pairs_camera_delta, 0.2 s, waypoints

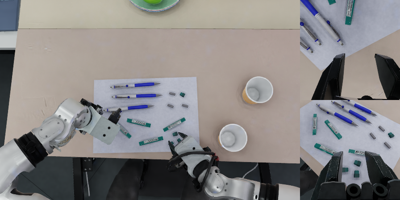R 67 101 780, -50 -53 68, 77 -64 7, 29. L -145 52 804, 11 14 98, -54 84 -6, 39. Camera 864, -5 -18 -98

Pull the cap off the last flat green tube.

R: position x=+9 y=-13 z=-26 rotation rx=-1.2 ry=+0.7 rz=-3.9 grip=+1 | L: position x=-14 y=-4 z=-13 rotation rx=-0.7 ry=+3.7 rz=-4.7 grip=+1
